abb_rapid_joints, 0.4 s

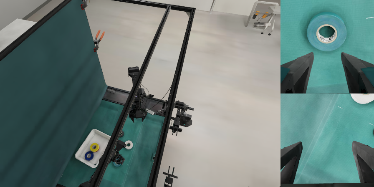R joints 24 -29 33 -1 61 -4, -113 -201 207, -16 38 -91, 89 46 4, 65. L joints -7 -1 23 0 67 1, -38 136 104, 0 -1 -100, -99 13 0, 36. Camera -314 368 1459, 17 -55 -82, -95 -30 0
T_ROB_R: MoveAbsJ [23.7,-29.3,33.3,-1.0,60.8,-3.9], vmax, fine, tool0;
T_ROB_R: g_MoveTo 64.8;
T_ROB_L: MoveAbsJ [-6.9,-0.7,22.9,0.0,66.7,1.0], vmax, fine, tool0;
T_ROB_L: g_MoveTo 35.5;

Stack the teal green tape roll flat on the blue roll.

T_ROB_R: g_MoveTo 65.2;
T_ROB_L: MoveAbsJ [-11.1,0.5,25.1,0.3,63.8,-3.3], vmax, fine, tool0;
T_ROB_L: g_MoveTo 36.0;
